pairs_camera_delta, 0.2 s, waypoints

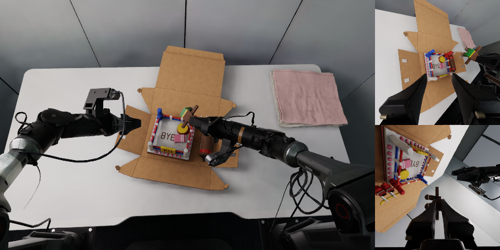R 22 -9 734, -85 -25 47, -49 3 -87, 12. L -168 -7 737, 61 -5 79, 79 5 -61, 56. Camera 859, 3 -41 -91

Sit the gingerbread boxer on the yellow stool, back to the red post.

R: position x=+2 y=-49 z=+26 rotation rx=-17.3 ry=+2.5 rz=+19.0 grip=-12 | L: position x=-63 y=-19 z=+13 rotation rx=+16.4 ry=-16.9 rz=+13.1 grip=+1
